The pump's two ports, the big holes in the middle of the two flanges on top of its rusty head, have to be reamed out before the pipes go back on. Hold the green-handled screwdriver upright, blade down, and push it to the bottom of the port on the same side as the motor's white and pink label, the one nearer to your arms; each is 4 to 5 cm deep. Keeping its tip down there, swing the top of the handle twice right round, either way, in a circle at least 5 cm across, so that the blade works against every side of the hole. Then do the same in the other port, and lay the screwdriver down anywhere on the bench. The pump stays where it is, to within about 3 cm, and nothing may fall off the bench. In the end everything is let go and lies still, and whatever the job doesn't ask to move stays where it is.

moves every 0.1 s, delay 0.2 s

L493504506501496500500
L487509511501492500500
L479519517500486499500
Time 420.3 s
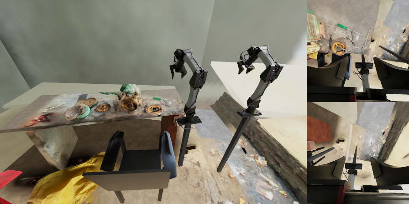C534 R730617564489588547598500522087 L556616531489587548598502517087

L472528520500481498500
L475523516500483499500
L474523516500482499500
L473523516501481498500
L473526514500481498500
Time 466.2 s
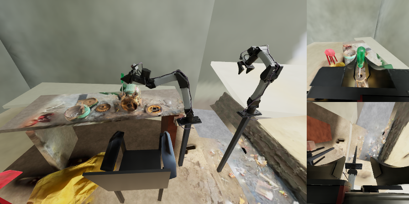C534 R730617564489588547598500522087 L435602498406474520521500598023

L481556527481498466490
L475557526484499463490
L474545511496501468490
L476534498507503474490
L491517488513504487490
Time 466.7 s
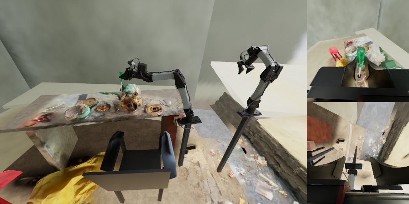C534 R730617564489588547598500522087 L428602507403492522521515597023

L503501486516504498490
L506492490512503503490
L505483493509502505490
L502486496505502500490
L501488498503502496490
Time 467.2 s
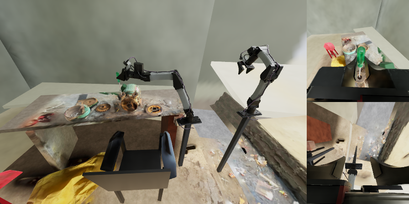C534 R730617564489588547598500522087 L425601502403494522522503598023

L502477499502501495490
L502468500501501495490
L501464501500501497490
L501469501500501497490
L499480501500501497490
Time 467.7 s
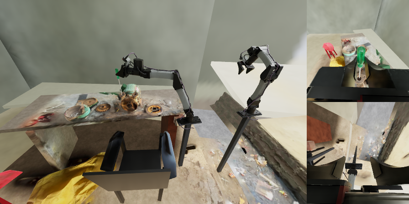C534 R730617564489588547598500522087 L425591501403493522522499598023

L498489501500501498490
L498501502499501497490
L498507502499501496490
L498507501499501496490
L499504501499501497490
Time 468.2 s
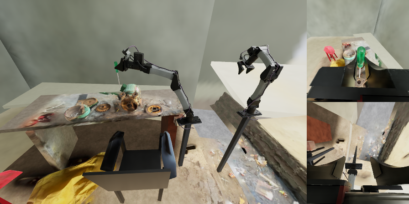C534 R730617564489588547598500522087 L425579501403489522522499598023

hold
hold
hold
hold
hold
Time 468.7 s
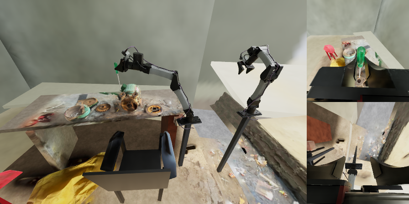C534 R730617564489588547598500522087 L425581501403492522522499598023

hold
L499503500
L498503500
hold
hold
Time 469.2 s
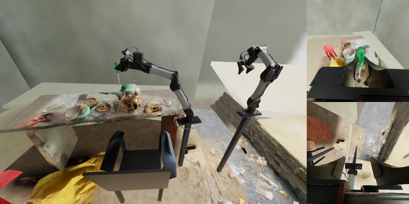C534 R730617564489588547598500522087 L425581501403492523523499597023

L501498499
L501497499
L501497499
L510502500499497496490
L519506502497495492490
L533507506496495487490
L546502509495495485490
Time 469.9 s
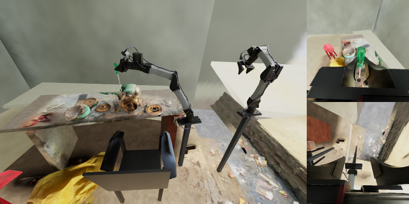C534 R730617564489588547598500522087 L425583501403496523523499597023

L556492511495496486490
L561485511496496487490
L561483508497496489490
L559486506497495488490
L547489501498495491490
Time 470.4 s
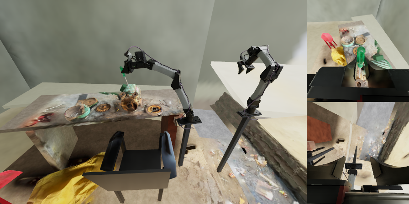C534 R730617564489588547598500522087 L435591507404517522522501598023

L544494503498496491490
L545502505497496489490
L549503508497496489490
L549506511497497489490
L546511509497497489490
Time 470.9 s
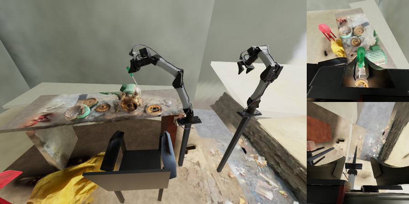C534 R730617564489588547598500522087 L448594513408533520522502598023

L543516505496496488490
L535515500496495490490
L534519502496496489490
L535523504496496489490
L539526506496496488490
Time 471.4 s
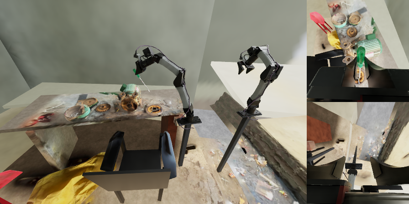C534 R730617564489588547598500522087 L462602522415549520524502597023

L532516502497496491490
L531514501497497492490
L530516500497496492490
L533525503495497490490
L529518501495497492490
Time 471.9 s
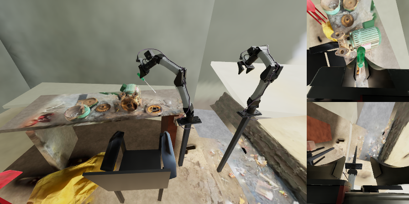C534 R730617564489588547598500522087 L470613527424562519525501597023

L527520502496498492490
L524524501496497492490
L525534503494498489490
L524527503495499491490
L525528505495500490490
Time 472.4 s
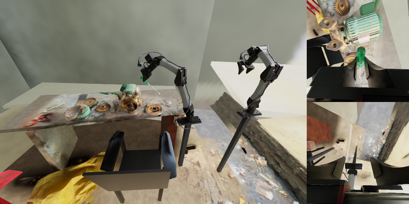C534 R730617564489588547598500522087 L477624531432572517525501597023

L527537506494500488490
L531545508494500485490
L529541507494500486490
L529544507494500485490
L529548506493500484490
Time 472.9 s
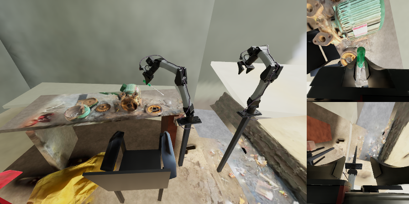C534 R730617564489588547598500522087 L484633536440578516526501597023

L532554506491500482490
L529548504491500484490
L531548503491500483490
L533547501491500483490
L536550502490500482490
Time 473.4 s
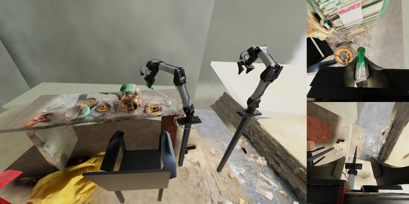C534 R730617564489588547598500522087 L489645540451586514527500596023

L534546500490501483490
L536546502490501482490
L537545504491500481490
L536543504491500481490
L538543505490500481490
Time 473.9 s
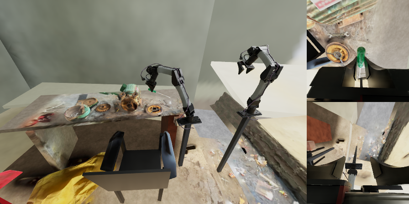C534 R730617564489588547598500522087 L496659545464593511528499596023

L538541506490501481490
L536536506491501482490
L533536505492501483490
L530535502492500485490
L527531500492500487490
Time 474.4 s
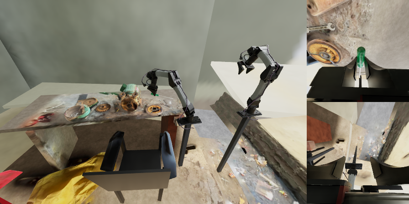C534 R730617564489588547598500522087 L503675551481598506528499596023

L523520497492500490490
L519517495494501493490
L516515493495501495490
L515517492495501496490
L515520491494501496490
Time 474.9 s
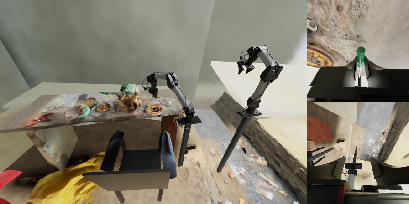C534 R730617564489588547598500522087 L506685555490599504528499596023

L515519490494501496490
L515519491494501496490
L516518490493501496490
L516518488493501495490
L517520487492501495490
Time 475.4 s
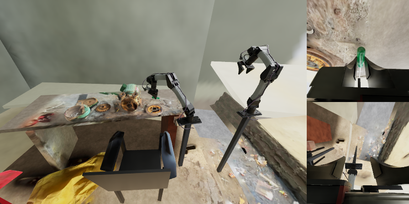C534 R730617564489588547598500522087 L506689556489599506528497596023

L518520485492501495490
L518518485492501494490
L518515485492501495490
L517512486492501495490
L517512486492501495490
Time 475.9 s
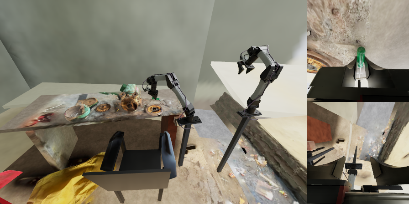C534 R730617564489588547598500522087 L506691556489599506528497596023

L517511486492501495490
L517511486492501495490
L517511486492501495490
L517511486492501495490
L515510487493501495490
L512507489494500496490
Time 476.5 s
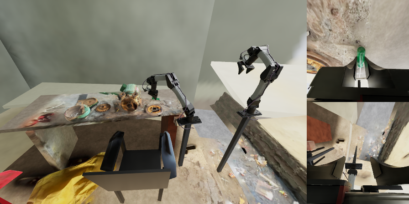C534 R730617564489588547598500522087 L506691556489599506528497596023

L510504490495500497523
L509501491495500498523
L509489488494500498520
L509476485493500498500
L509465483491500498500
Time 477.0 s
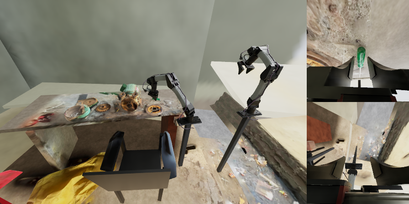C534 R730617564489588547598500522087 L507692556490599505529498596044

L507457484491500499500
L505455487492500500500
L507459488492500499500
L507474490493500499500
L507489490493500498500
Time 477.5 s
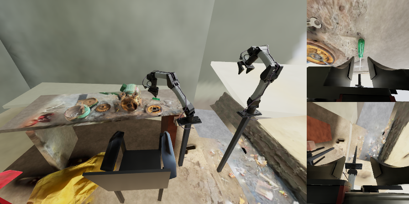C534 R730617564489588547598500522087 L507679556489599504529499596045

L507500489492500498500
L504501493494499499500
L502499495496499500500
L502498495496500500500
L503498494496500500500
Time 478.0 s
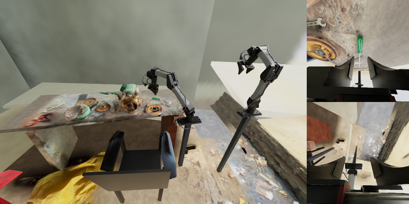C534 R730617564489588547598500522087 L507674556489599504529499596045

L503499493495500500500
L504501492495500499500
L504501492495500499500
L504501492495500500500
L504501492495500500500
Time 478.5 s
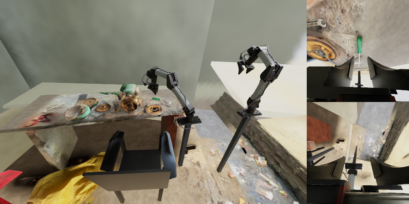C534 R730617564489588547598500522087 L506673557489599505529499596045

L503501492495500500500
L504501492495500500500
L503501492495500500500
L503501492495500500500
L503501492495500500500
L503501492495500500500
L503501492495500500500
L503501493496500499500
L503501495497500499500
L502501497
L501500498
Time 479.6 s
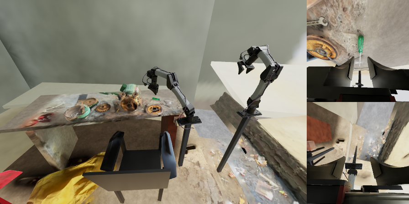C534 R730617564489588547598500522087 L507673556489599502529501596045

hold
hold
hold
hold
hold
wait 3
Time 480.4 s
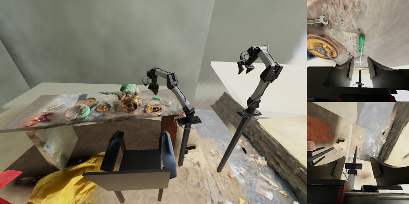C534 R730617564489588547598500522087 L507673555489599501529502596045

hold
hold
hold
hold
hold
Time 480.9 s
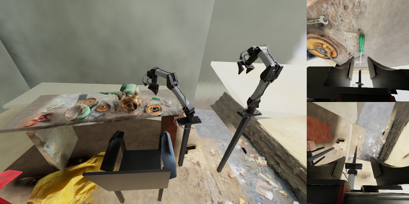C534 R730617564489588547598500522087 L507673555489599501529502596045

done
